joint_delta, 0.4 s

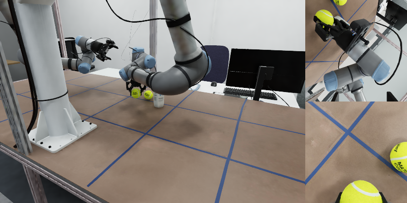R joints 38 -52 87 -79 118 25, 513 -133 71, 3 10 -99, 64 -77 -5, 68. L joints -41 -131 -81 -190 -122 -157, 452 -18 352, -1 -98 -21, 67 -17 73, 88. Camera -507 -817 520, 81 44 -38, 48 -88 1

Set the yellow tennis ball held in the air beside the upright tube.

R491508489438486463461 L500500500500500500499
